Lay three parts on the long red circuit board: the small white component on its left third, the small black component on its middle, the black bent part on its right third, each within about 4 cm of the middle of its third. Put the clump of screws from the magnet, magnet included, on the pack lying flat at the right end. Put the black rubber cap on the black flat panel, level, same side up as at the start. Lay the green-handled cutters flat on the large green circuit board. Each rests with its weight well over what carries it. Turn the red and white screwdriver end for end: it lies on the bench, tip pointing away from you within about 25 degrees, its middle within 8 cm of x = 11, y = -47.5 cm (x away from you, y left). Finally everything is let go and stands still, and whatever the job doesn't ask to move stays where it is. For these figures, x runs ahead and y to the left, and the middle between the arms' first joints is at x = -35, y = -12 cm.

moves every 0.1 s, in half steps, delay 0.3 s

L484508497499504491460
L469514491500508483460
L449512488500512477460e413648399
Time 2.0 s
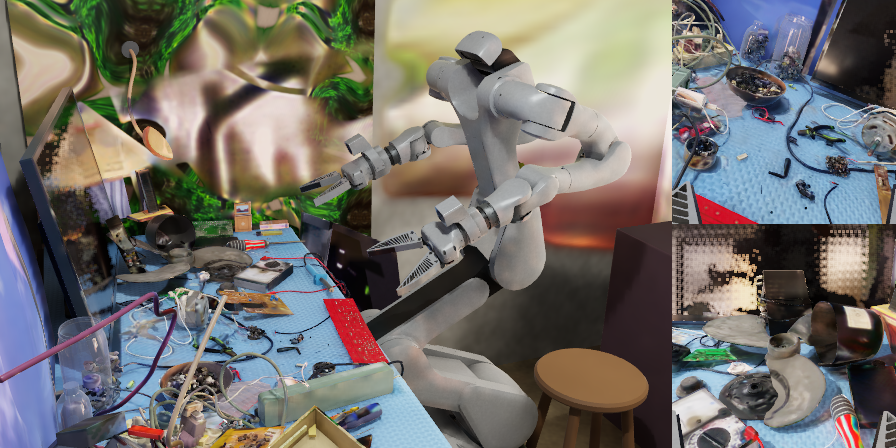C520 R479660747412537471469501595119e640618780 L523663627412537471458468585119e670621693

L436510488499516472460e346678371
L430510488494518476469e371630320
L446496489496514482493e413570303
L450510478496514471500e398536256
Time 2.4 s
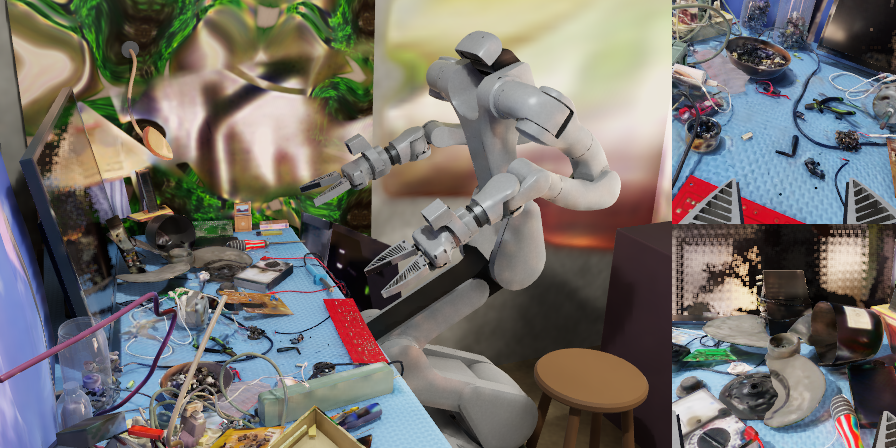C520 R479660747412537471469501595119e640618780 L519669626417550476458473587054e662636682

L444520472494518462500e439376098
L436526458491522452500e410250037
L439546444492520438500e358160052
L446570430493518425500e300124119
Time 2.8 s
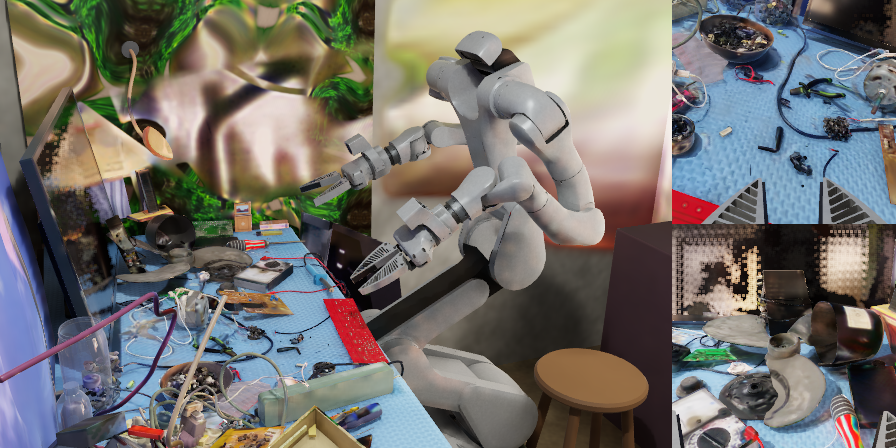C520 R479660747412537471469501595119e640618780 L509669627419557482463475589033e648648657

L449584403490512416500e252122193
L473574374484498424500e285172281
L495550324475482438500e341224361
L504520310475474457500e407294427
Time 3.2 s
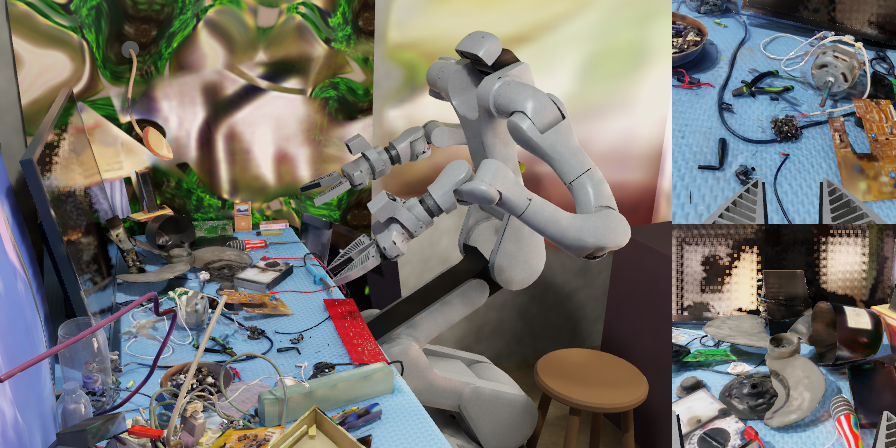C520 R479660747412537471469501595119e640618780 L497670638422563501481475595033e639630615

L497486353479478482500e461380471
L467486431488498485500
L454516481499512474500
L415494470497516471500e337448480
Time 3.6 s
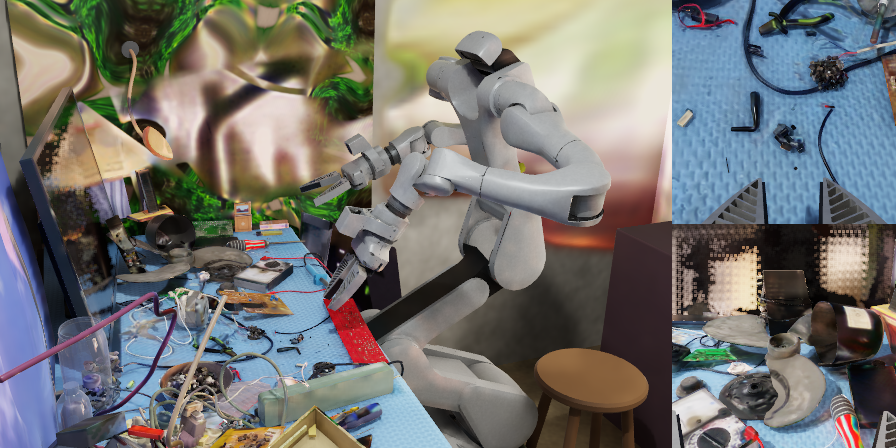C520 R479660747412537471469501595119e640618780 L495679624444583495474488596033e615598591

L420472467495512483500e371442486
L417470464494514481500e360432495
L415468464493514478500e358436507
L418466469494514481500e367446516
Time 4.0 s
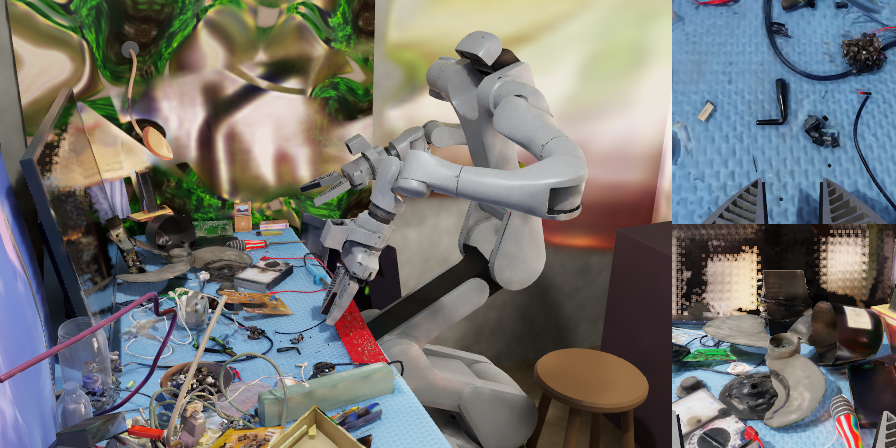C520 R479660747412537471469501595119e640618780 L493687621458591497475492597033e601593589

L432458476494510494500e416456515
L451470489497506497500
L472494494500506494500
L478502496501506492500
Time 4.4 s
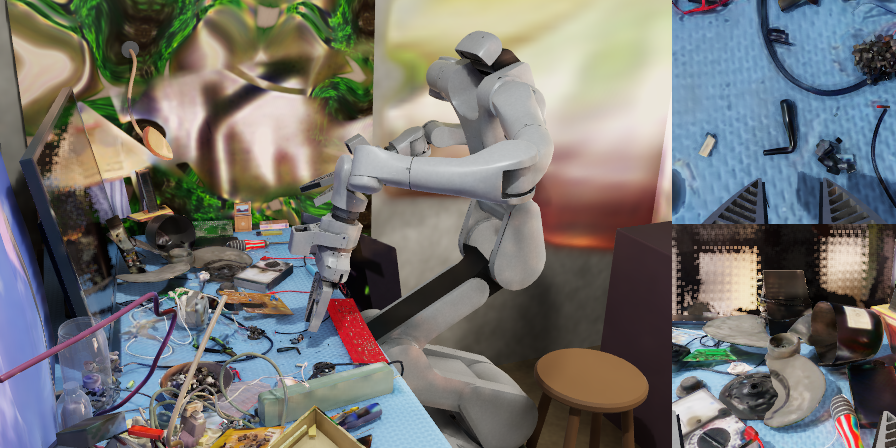C520 R479660747412537471469501595119e640618780 L484687616472596498482497598033e579586590

L484504498501504492500e456470516
L485502499500504494500e462464516
L470480489498502499500
L481492493497502497500
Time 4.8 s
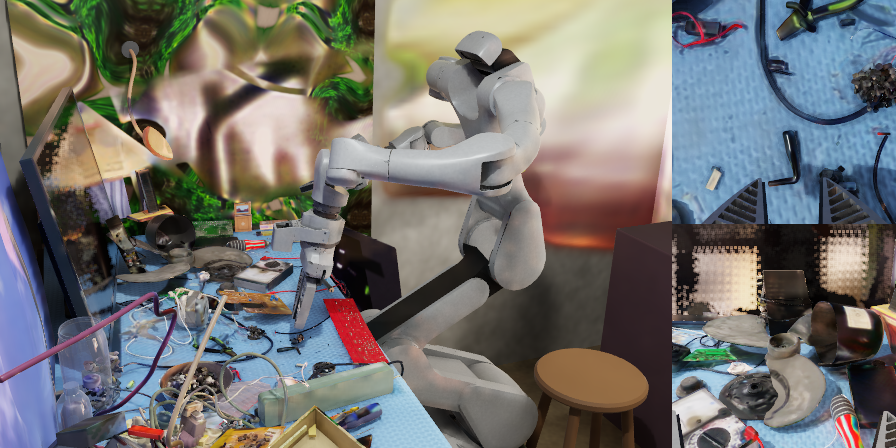C520 R479660747412537471469501595119e640618780 L479687615477597499486498599033e570583593

L488502498499504496500
L490502499499504496500e471470517
L494500498e481472512
L479478495
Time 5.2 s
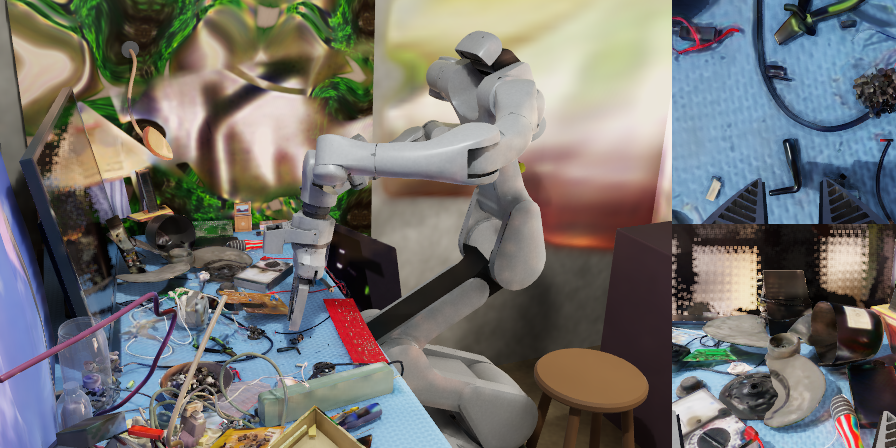C520 R479660747412537471469501595119e640618780 L476686614480598499487499599033e563578596

L491492497
L496496499
L496498499
L496498499
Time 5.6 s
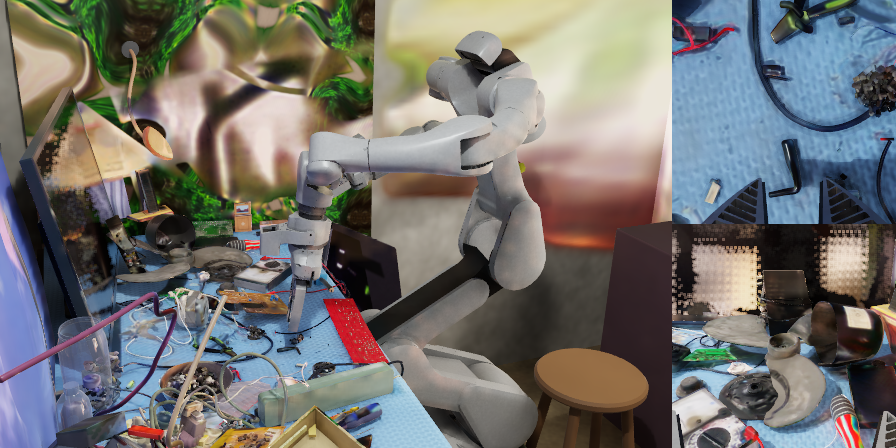C520 R479660747412537471469501595119e640618780 L475687614482598499489499599033e560575598

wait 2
L491510497500498500500
L483524494500496500500
L484538497
L489542500501498498500e478500515
L493540502e478496515
L485510499
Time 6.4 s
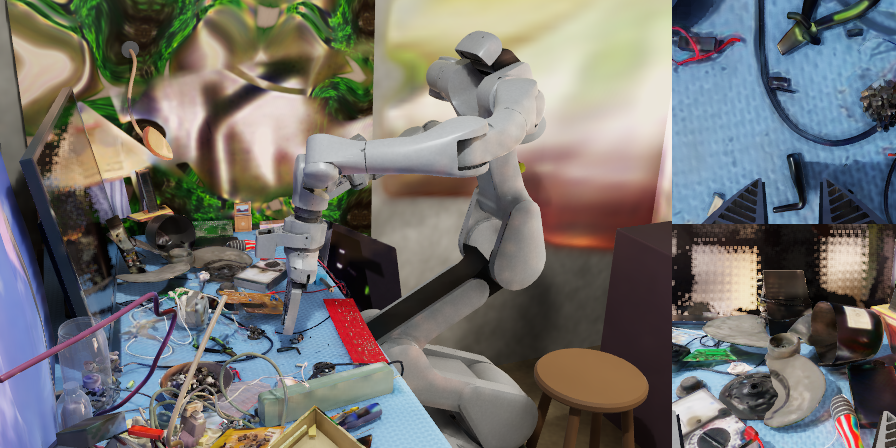C520 R479660747412537471469501595119e640618780 L472689613481598498487500599033e558576599

L494512500
L498518499
L502522501
L504522501
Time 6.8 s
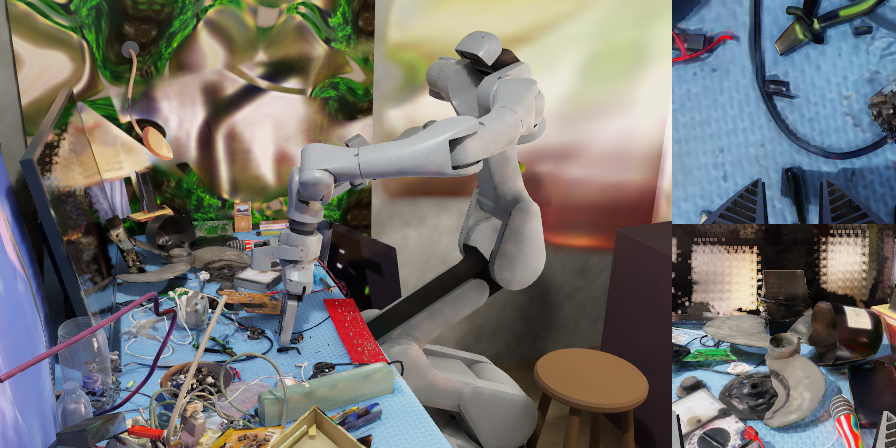C520 R479660747412537471469501595119e640618780 L470695613482598498486500599033e555577601

L504520501
L504518499e494496504
L504518499e494494504
L494508498
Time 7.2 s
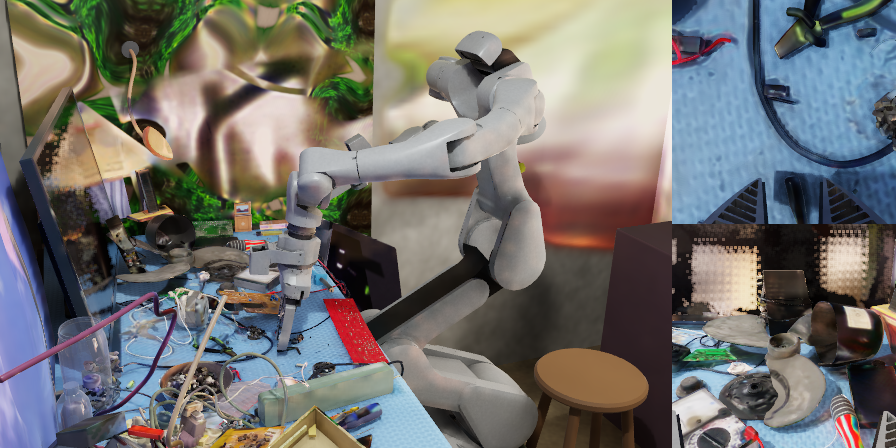C520 R479660747412537471469501595119e640618780 L469697613482598498486500599033e554578602

L496508499
L502506501
L504506499
L506506500
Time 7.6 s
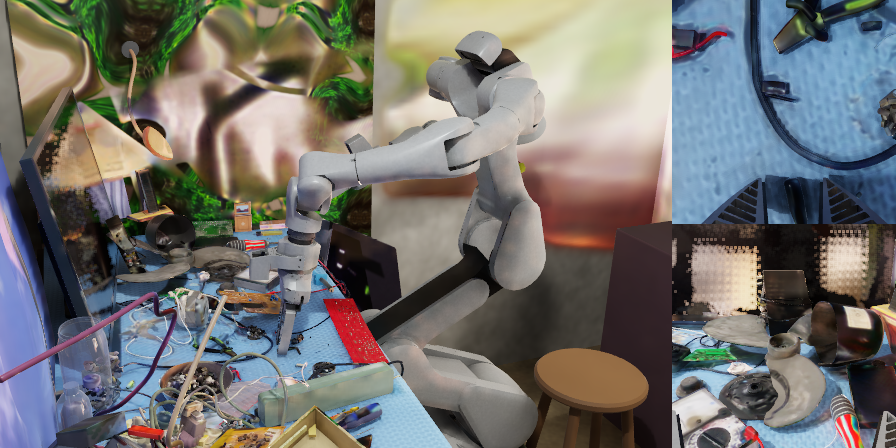C520 R479660747412537471469501595119e640618780 L469700613482598498486500599033e552577603

L506506500
L506506500
L504506501
L504504501
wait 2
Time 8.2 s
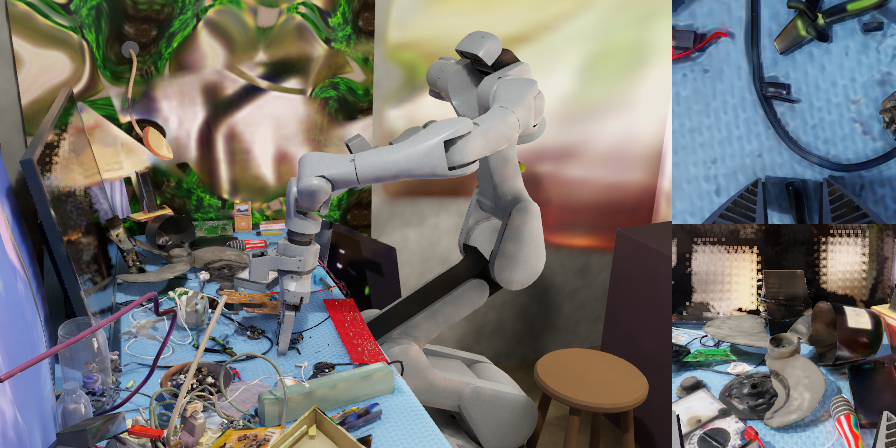C520 R479660747412537471469501595119e640618780 L469700613482598498486500599033e552577603

hold
L500500500500498500467
L500500500500498500467
L499500502502500501487
L500500500500500500487
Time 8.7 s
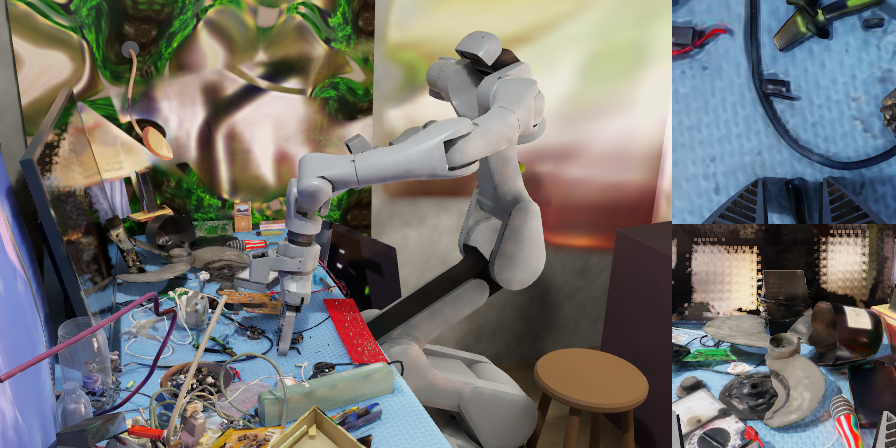C520 R479660747412537471469501595119e640618780 L470701613482598498486500599024e552578603

L501500498500500500487
L500482500
L499464502
L498446499
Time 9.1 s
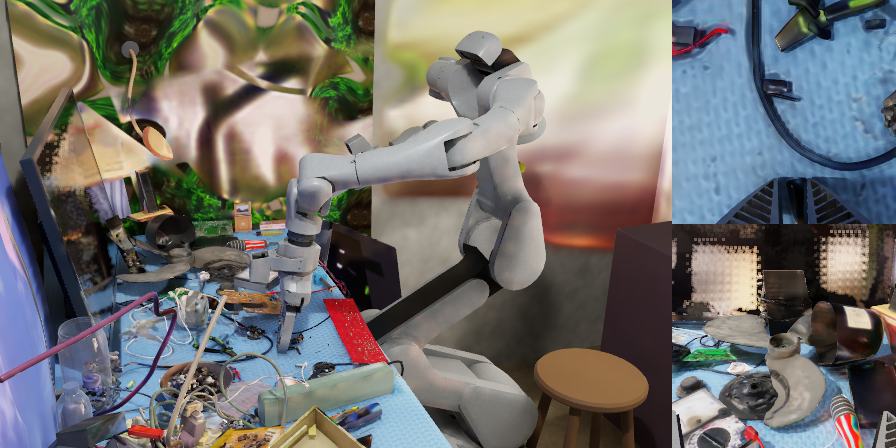C520 R479660747412537471469501595119e640618780 L470701612482598498486499599014e552577603

L496440499
L494460498
L494482498
L497492501
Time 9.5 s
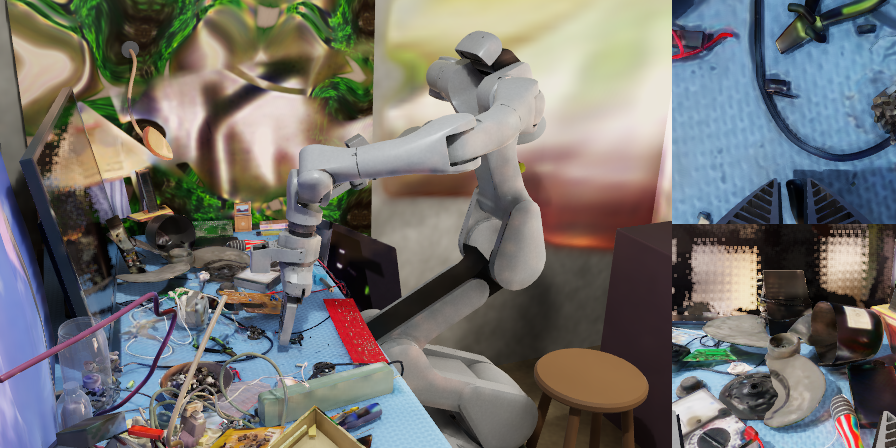C520 R479660747412537471469501595119e640618780 L471695613483598498486499599014e553575602

L497494501
L498494499
L498496499
hold
hold
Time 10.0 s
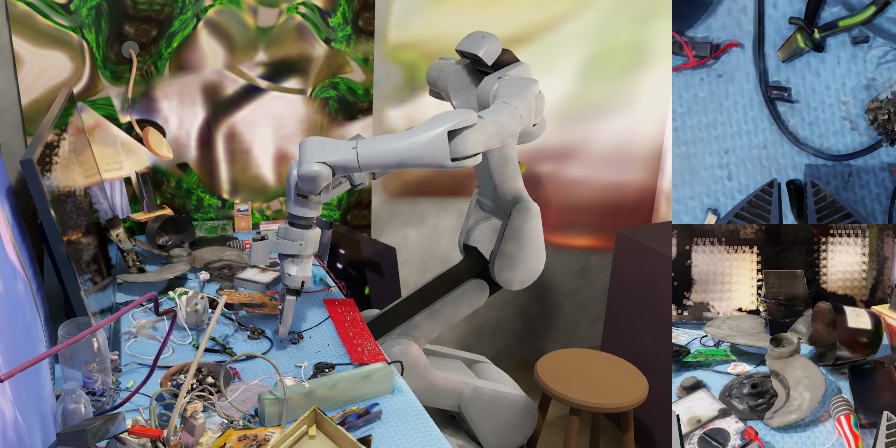C520 R479660747412537471469501595119e640618780 L470691613482598498486499599014e554573602

hold
L509498516499510502490
L518498532497520501490
L529500544497530501490
L532498552497536503490
L537500556497538501490
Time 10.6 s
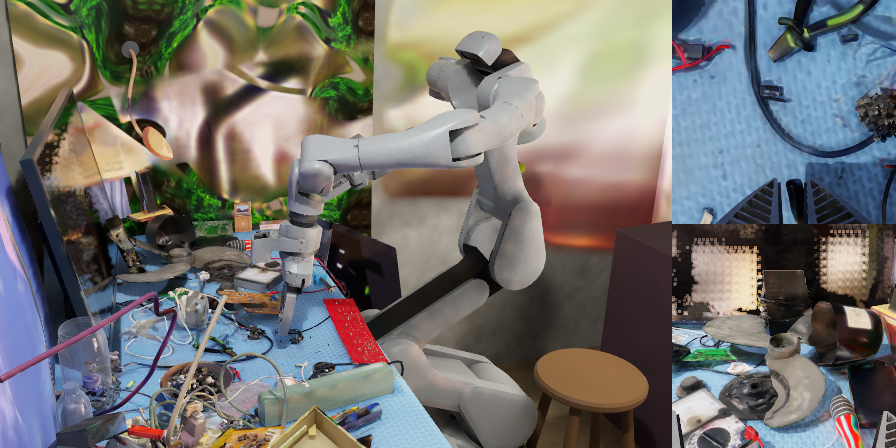C520 R479660747412537471469501595119e640618780 L471691615482598499490500600014e555573601

L541504559497538501490e516488491
L541504559497538501490e515486493
L529492557499536504490
L534496554497536503490
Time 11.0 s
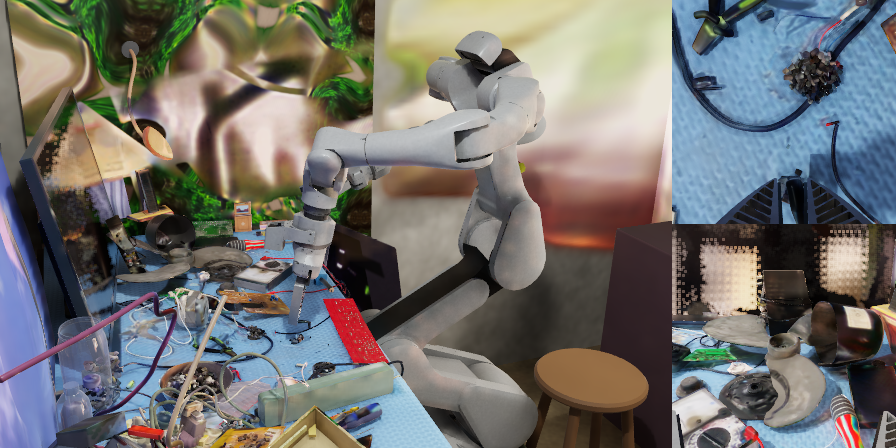C520 R479660747412537471469501595119e640618780 L478690625480598501516502599014e559572598

L537500556497538503490
L539502558497538501490
L541504559498536499490e501482503
L539502558497538501490e499476504
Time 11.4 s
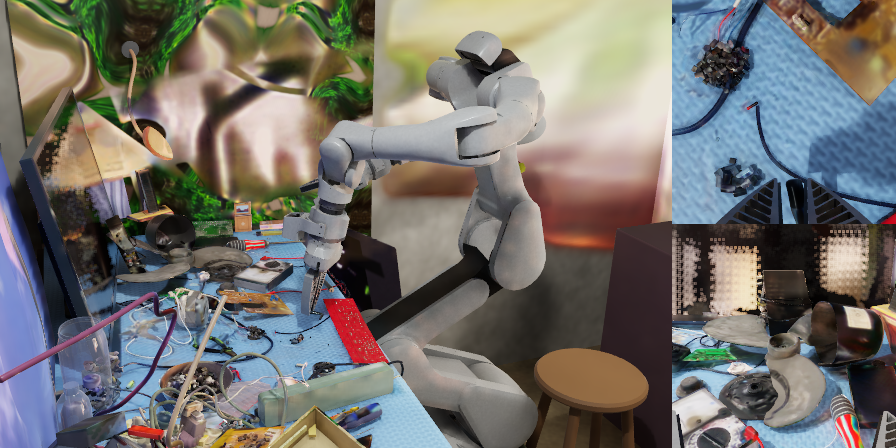C520 R479660747412537471469501595119e640618780 L485690637478598505542505591014e562570597

L523490559498538506490
L529494561499538504490
L535498561499538502490
L525500537499522502490
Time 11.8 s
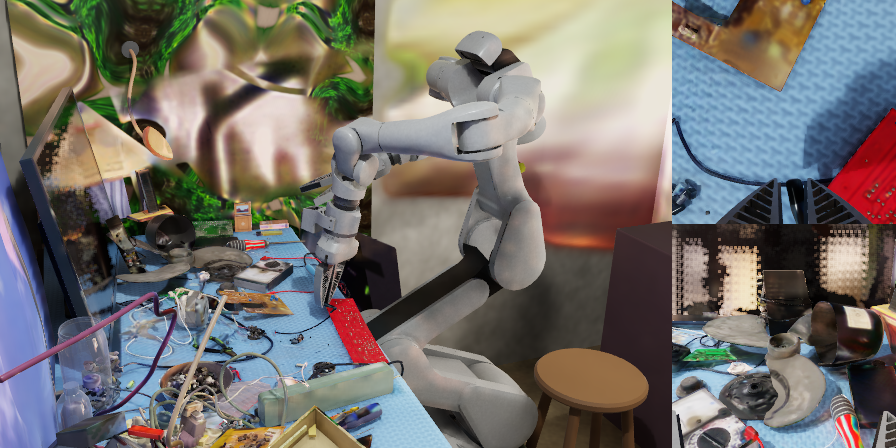C520 R479660747412537471469501595119e640618780 L493690648480598509565507576014e562568597

L520506528497518501490e490476509
L519510530497522501490e485474514
L502494530501516504490
L505506521501510503490
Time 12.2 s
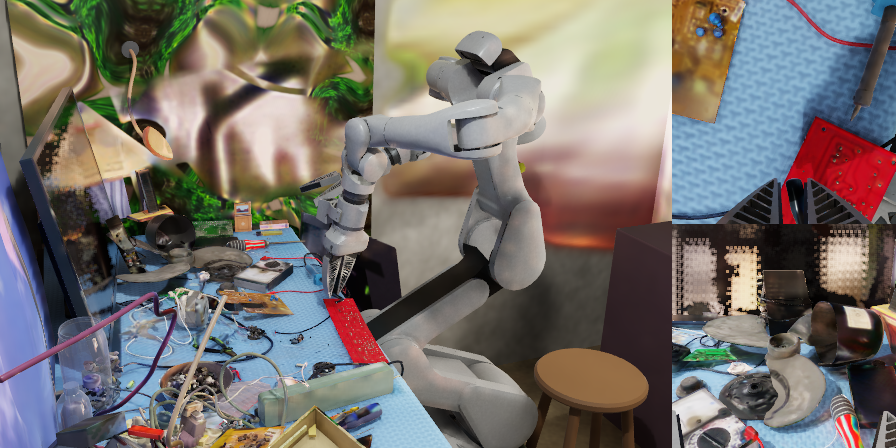C520 R479660747412537471469501595119e640618780 L499690657481597512579508561014e562567598

L508516518499510502490
L509514516500508500490e488490509
L505516510e488490509
L491510507
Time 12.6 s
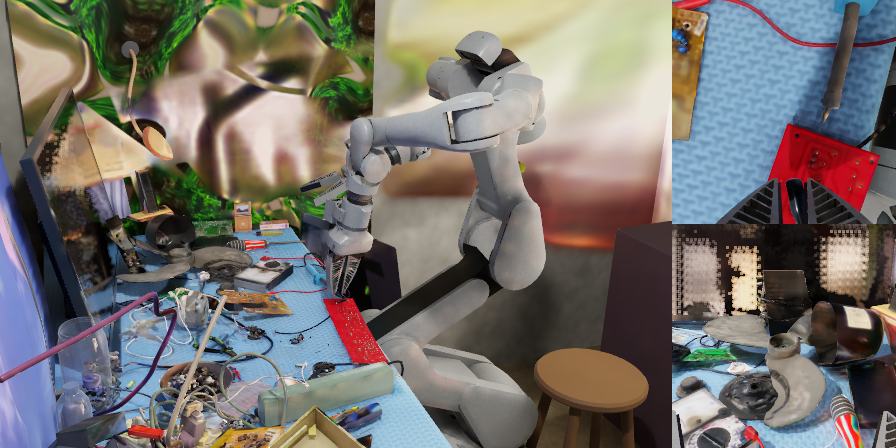C520 R479660747412537471469501595119e640618780 L501691661481597513585510552014e560564599

L496514505
L501516504
L501516503500502500490
L501516503
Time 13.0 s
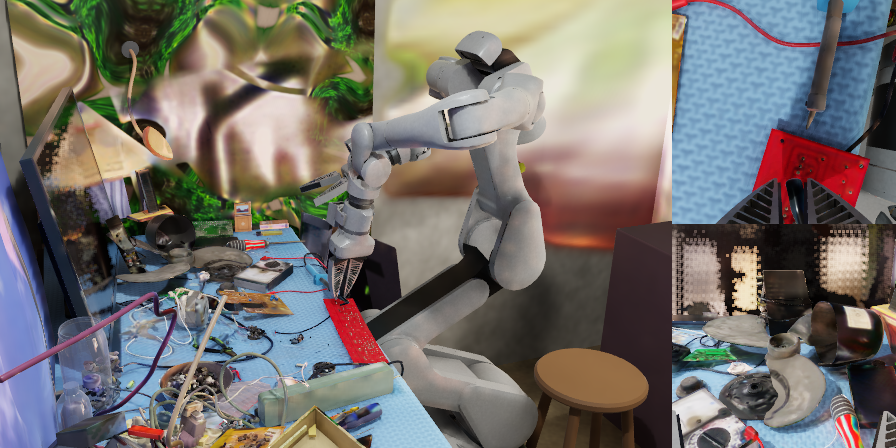C520 R479660747412537471469501595119e640618780 L502694663481597514586510550014e558564601

L502514505
L502512505e494494506
L501508503e496492505
L492498504
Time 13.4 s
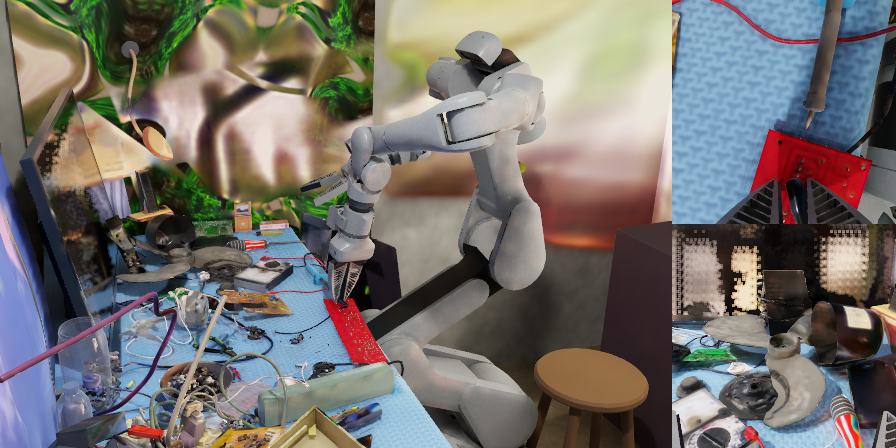C520 R479660747412537471469501595119e640618780 L502696663481597513586510549014e557565601

L495500502
hold
hold
hold
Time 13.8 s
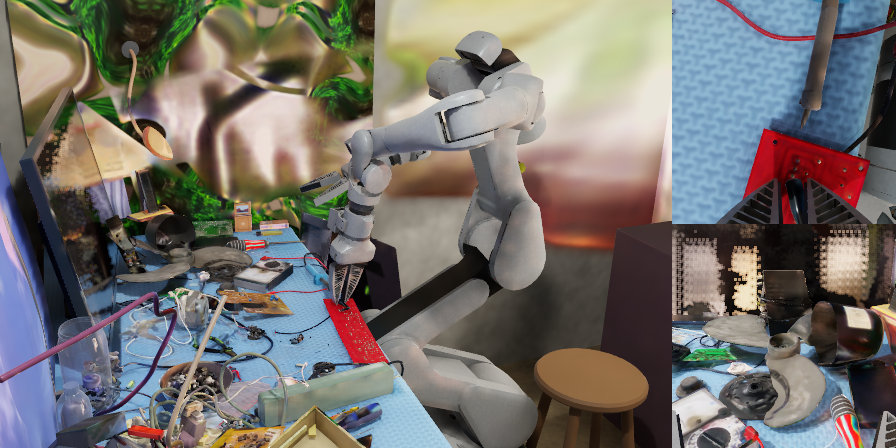C520 R479660747412537471469501595119e640618780 L502698663482597513587510549014e556564602

hold
hold
L502500501500502500540
L502500501500502500540
L500500500500500500536
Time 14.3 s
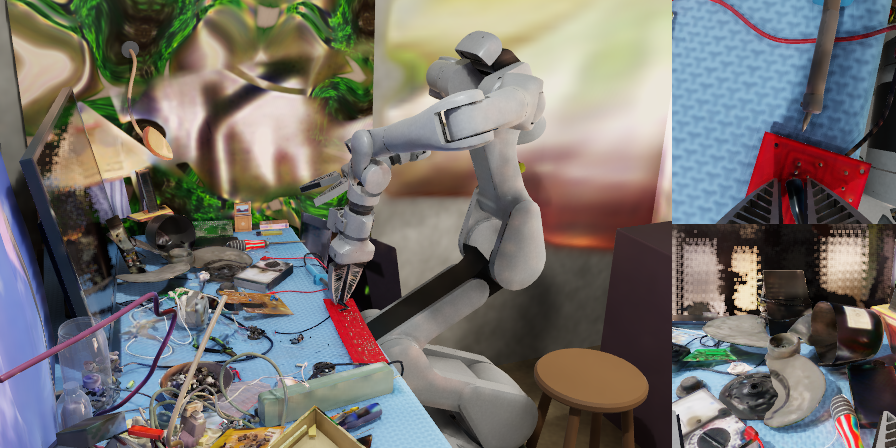C520 R479660747412537471469501595119e640618780 L502698664481597514586510549014e556564602

L500500500500500500512
L500500500500500500505
hold
hold
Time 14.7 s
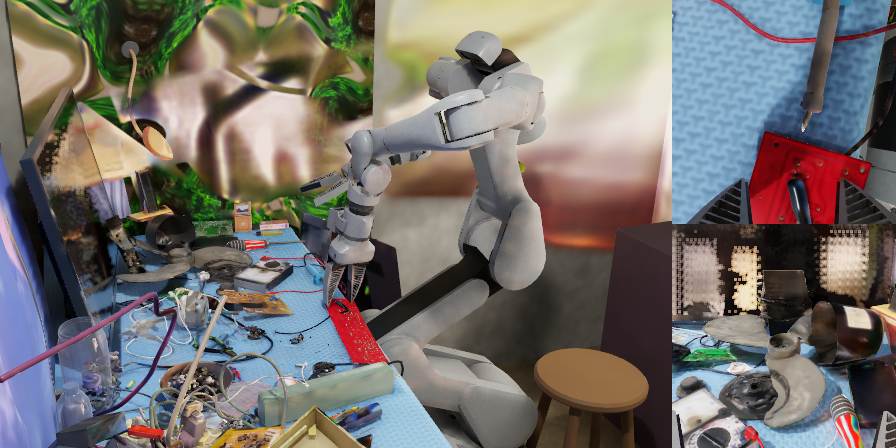C520 R479660747412537471469501595119e640618780 L502698663481597514587510549056e556564602

hold
L501482498
L499464497
L495462490500498500500
L493468483499494497500
L490474475498492495500
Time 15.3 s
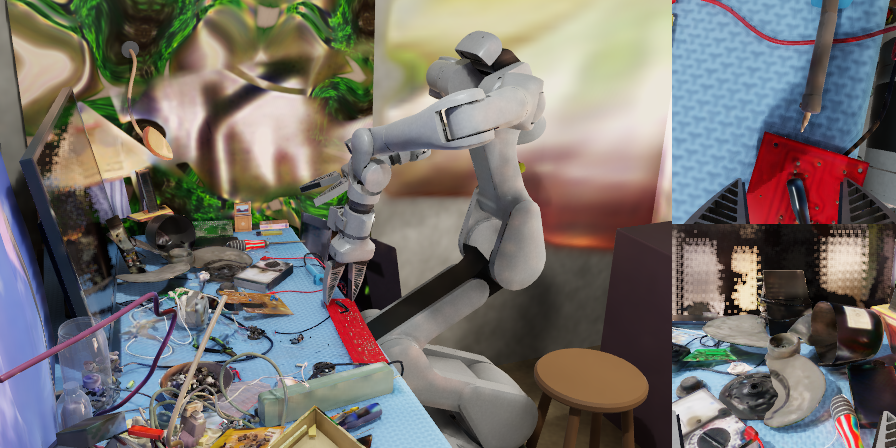C520 R479660747412537471469501595119e640618780 L502696664481597514587510549058e557563602

L482480468497490497500
L477488456498484495500
L473492446496480492500e492478512
L468494440496478492500e485478518
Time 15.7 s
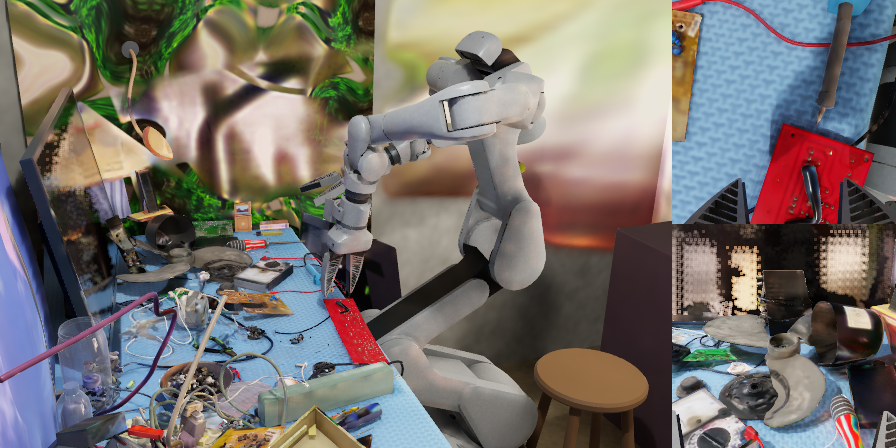C520 R479660747412537471469501595119e640618780 L500690660483598513585508553058e558559602

L463490442496480492500
L465492443496478492500
L470496441495478490500
L472498441497478490500
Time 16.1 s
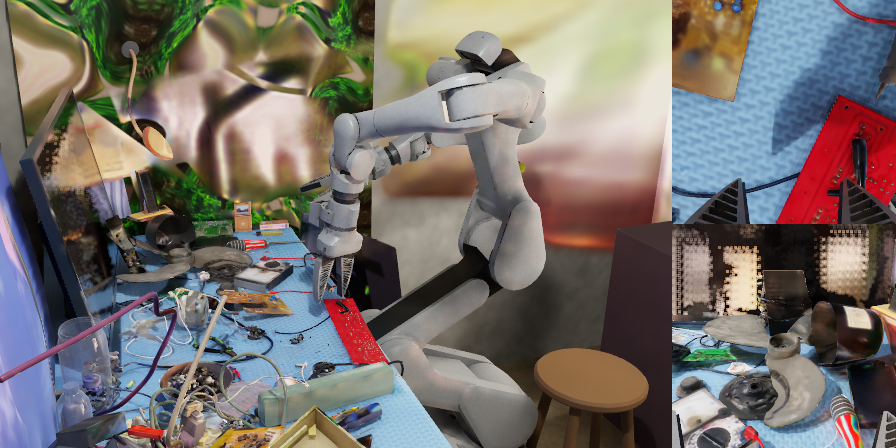C520 R479660747412537471469501595119e640618780 L495689650487599509577505564058e557556604

L472498441497478490500
L476500443495480490500e472486532
L479502450494484492500e470484536
L471490468497488497500
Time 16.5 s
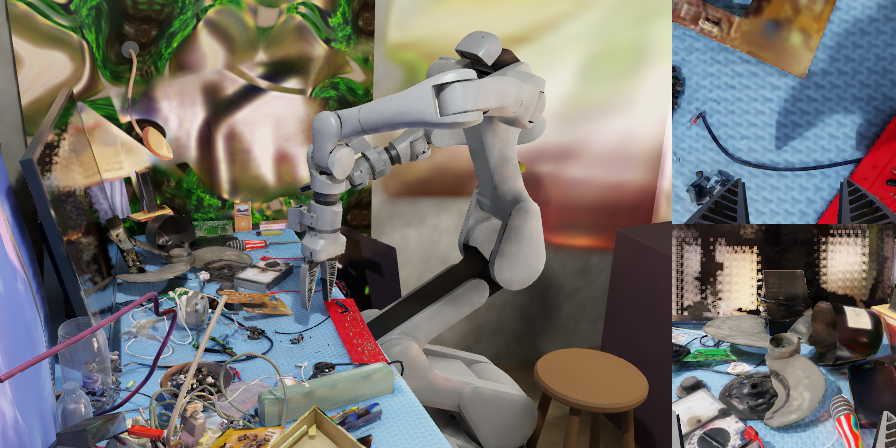C520 R479660747412537471469501595119e640618780 L488687639492599506566501575058e553555608

L483492483500494500500
L492498482499494497500
L491498478499494497500e486488522
L491500478497494497500e484486526
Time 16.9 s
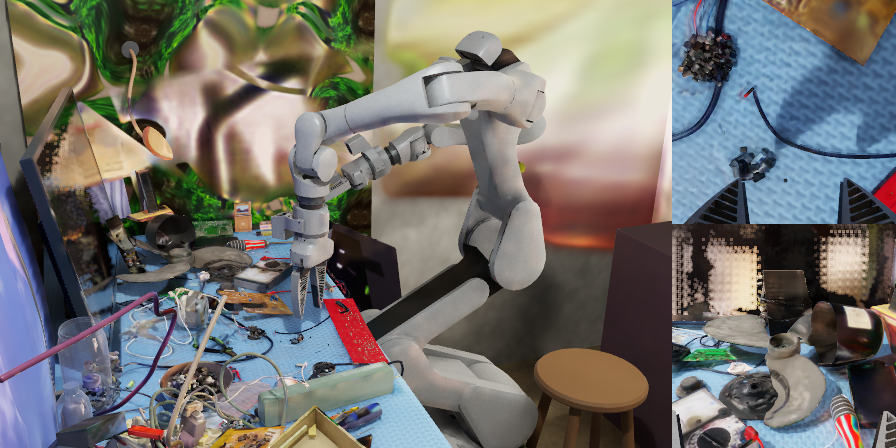C520 R479660747412537471469501595119e640618780 L484687631496600503558500581058e548554613

L481490489497494501500
L489496490
L496500488499496497500
L498500487e488492521
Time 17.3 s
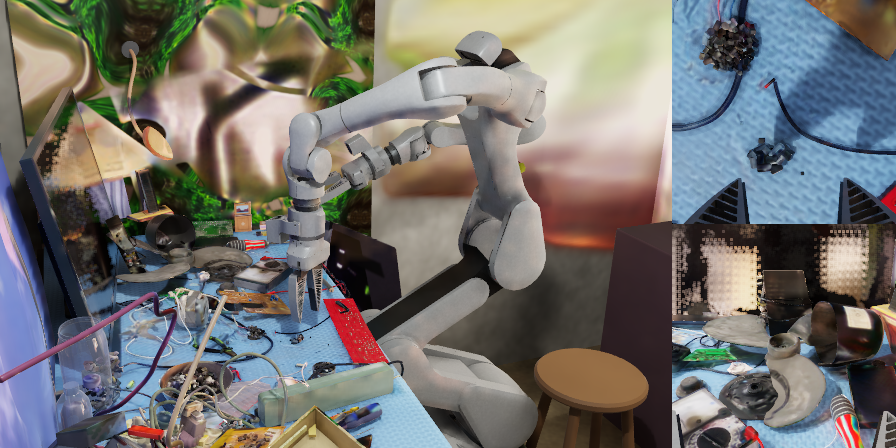C520 R479660747412537471469501595119e640618780 L483687627498600502555500584058e545552616

L499502485499496497500e488490521
L485492495
L491494497
L496498499
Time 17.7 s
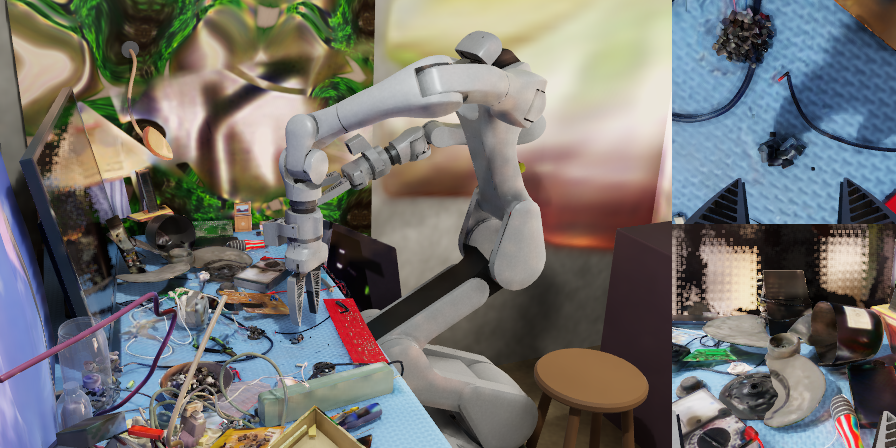C520 R479660747412537471469501595119e640618780 L483688624500600501552499585058e544552619

L497498497
hold
L494512500500504500500
L489526500500510500500
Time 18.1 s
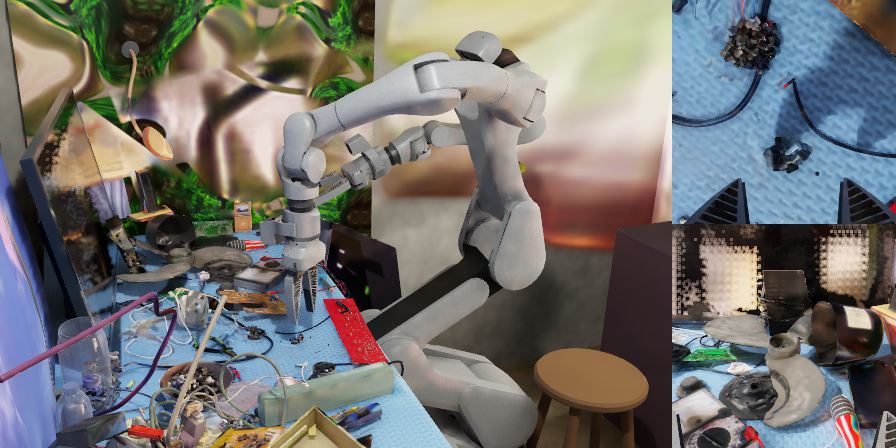C520 R479660747412537471469501595119e640618780 L481687624499600501551499586058e543552620

L494540504501510498500
L496542505
L499538504500504500500
L504532501
L504526499
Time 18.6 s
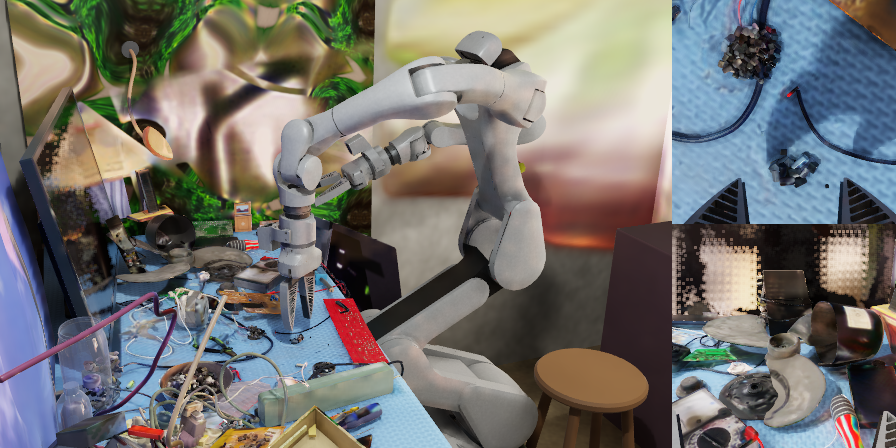C520 R479660747412537471469501595119e640618780 L479692624499600501556499583058e541554622

L504522499
L503518499
L503516499
L503516499
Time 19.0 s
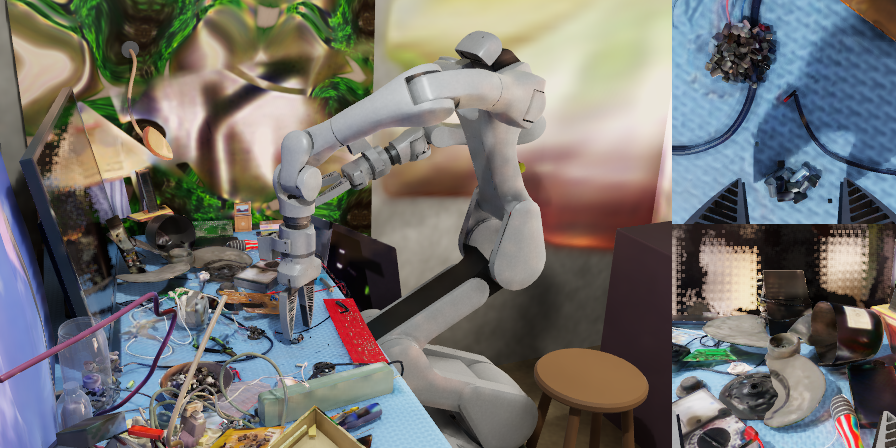C520 R479660747412537471469501595119e640618780 L479697624499600502557499582058e540557622

L503516499
L503516499
L503512499
L501506498
